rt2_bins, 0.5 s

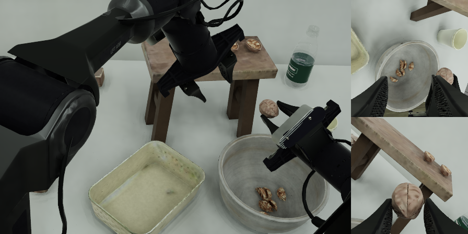R 323 -95 203, 92 34 -17, 38 -73 57, 31. L 333 24 258, 23 -48 -84, 31 -79 54, 45. Camera -234 214 718, 72 -17 -68, -12 -98 13

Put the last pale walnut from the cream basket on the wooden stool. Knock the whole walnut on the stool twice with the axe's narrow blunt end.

0 128 128 128 128 128 128 205 118 90 127 119 142 128 141
